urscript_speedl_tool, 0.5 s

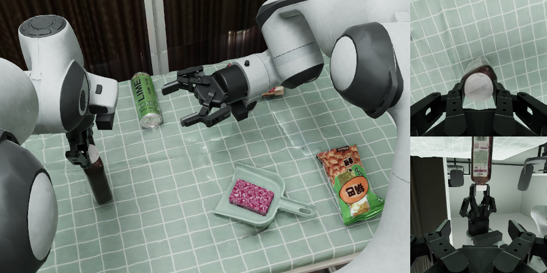R -63 813 665, -89 -1 -46, 46 1 -89, 85. L -237 847 573, 1 100 -2, -1 -2 -100, 38. Camera 1019, 0 81 59, 100 0 0

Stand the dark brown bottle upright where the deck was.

speedl(in_tool([-0.001, -0.001, 0.000, 0.00, 0.00, -0.01]), a=5) # right
rq_move(0) # right
speedl(in_tool([0.000, 0.000, 0.004, 0.00, 0.00, 0.00]), a=5) # left
rq_move(254) # left
